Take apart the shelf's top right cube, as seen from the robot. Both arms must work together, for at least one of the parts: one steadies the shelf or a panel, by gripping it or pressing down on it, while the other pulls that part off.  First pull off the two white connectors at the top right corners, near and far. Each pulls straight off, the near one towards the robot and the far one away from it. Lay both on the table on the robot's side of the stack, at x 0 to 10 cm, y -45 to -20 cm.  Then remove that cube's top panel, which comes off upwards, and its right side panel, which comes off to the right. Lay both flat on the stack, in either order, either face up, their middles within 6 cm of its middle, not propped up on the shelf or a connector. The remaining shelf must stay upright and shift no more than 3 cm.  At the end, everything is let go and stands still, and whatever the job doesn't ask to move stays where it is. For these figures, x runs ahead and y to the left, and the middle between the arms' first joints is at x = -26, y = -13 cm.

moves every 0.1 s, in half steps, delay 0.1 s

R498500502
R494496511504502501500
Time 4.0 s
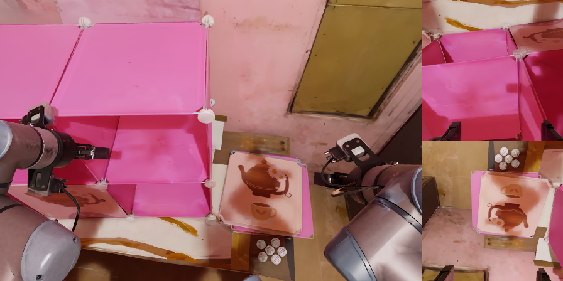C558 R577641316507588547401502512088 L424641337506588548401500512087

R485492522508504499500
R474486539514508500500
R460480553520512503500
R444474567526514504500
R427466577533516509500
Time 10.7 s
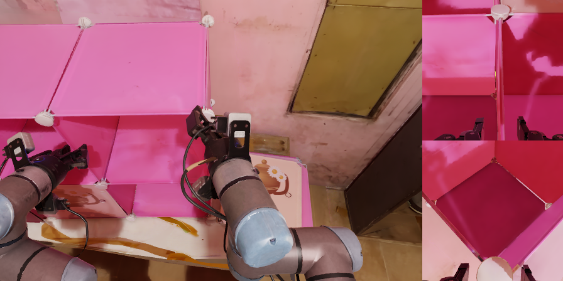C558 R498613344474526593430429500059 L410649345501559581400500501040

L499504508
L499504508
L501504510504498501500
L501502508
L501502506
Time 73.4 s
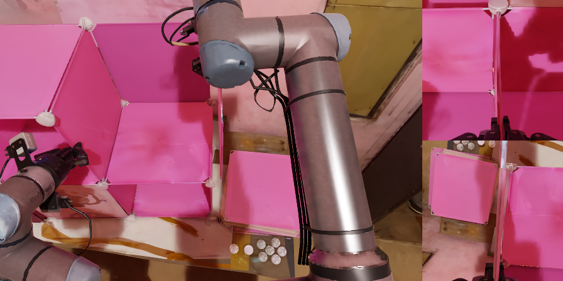C558 R508622377507596526400507501006 L409650346500557582400499500006

R530478500
R518486498
R510492499
R506496499
R504496499
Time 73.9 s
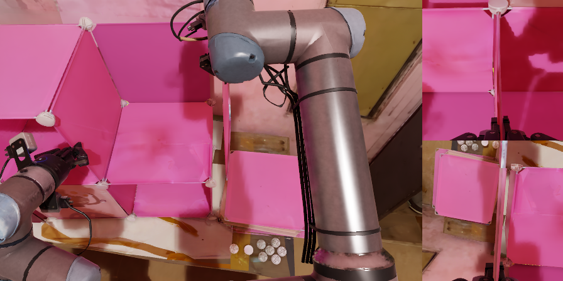C558 R512619377507596526400507501006 L409650346500557582400499500006

hold
hold
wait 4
R508510503498500502495
R534532505491500505495
R576564506484498514495
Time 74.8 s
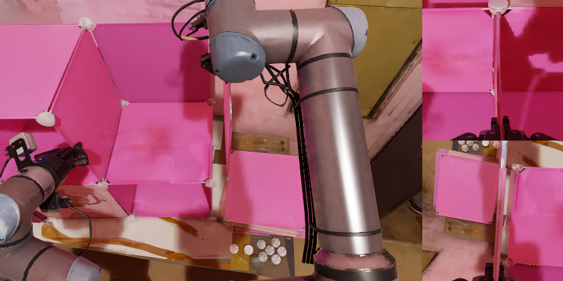C558 R513619377507596526400507501006 L409650346500557582400499500006

R622602505475496523495
R668632499469496536495
R704654488467498550495
R665624486476498543494
R683628475481502552494
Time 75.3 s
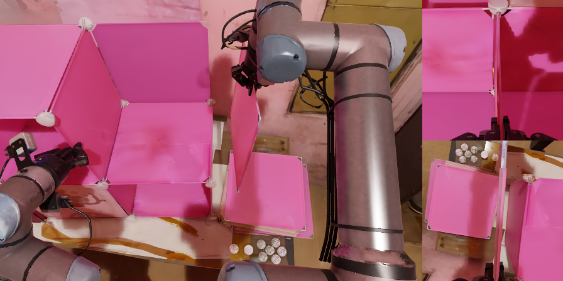C558 R532634377494599513400494500006 L409650346500557582400499500006

R695628462490506561495
R717632449498510570494
R672604455500510559495
R677596448510514562495
R673584443520520561495
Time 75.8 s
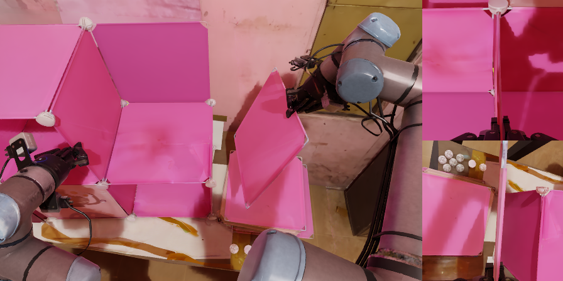C558 R561653372464593508407464503006 L409650346500557582400499500006

R678578440528524560495
R672568439533528555495
R651554444534528547495
R615538457528522534495
R575524470519516523495
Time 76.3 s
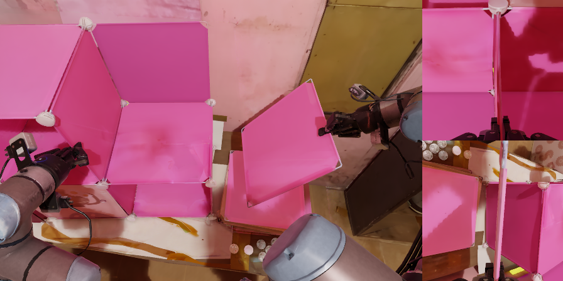C558 R587664363441577524422438507006 L409650346500557582400499500006

R543514484513510512495
R521506491505506507495
R511504495
R504502499
hold
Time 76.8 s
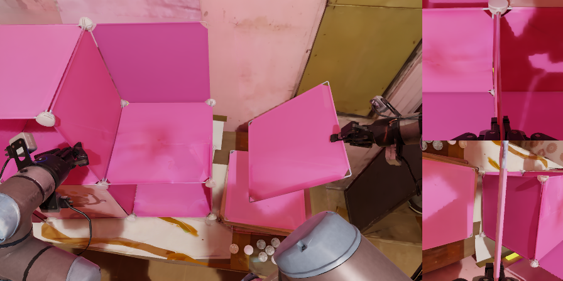C558 R594666360437571532427432507006 L409650346500557582400499500006

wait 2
R504516503500498502495
R519554511499498510495
R538614519499496520495
R555686526497496534495
R565756527498496546495
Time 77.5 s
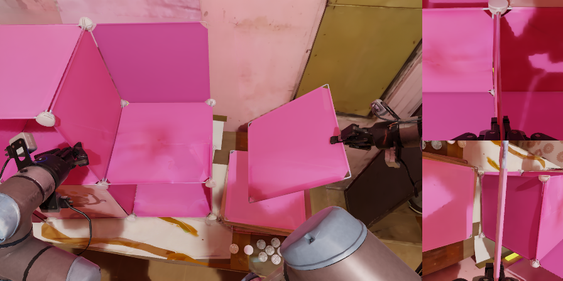C558 R596672361434568532430429507006 L409650346500557582400499500006

R552718519499496540495
R547760510500498546495
R535794497501502553495
R523740493502502543495
R509772479503506549495
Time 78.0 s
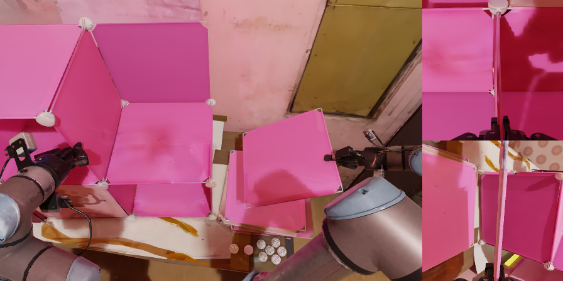C558 R604709364419551530448415506006 L409650346500557582400499500006

R500700482503504537495
R486730468502508541495
R470744457504510545495
R471696464503510535495
R462698456503512535495
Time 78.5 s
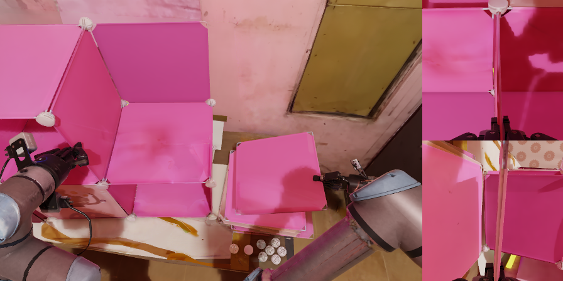C558 R604744360411531534469405506006 L409650346500557582400499500006

R457674458504512531495
R461642462502510527495
R469600474502506518495
R480560483500504512495
R487532490499502506495
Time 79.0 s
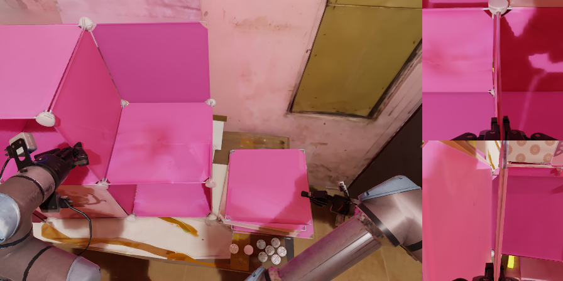C558 R599768355410517539484401506006 L409650346500557582400499500006

R495516495
R496508497
R498506500
hold
hold
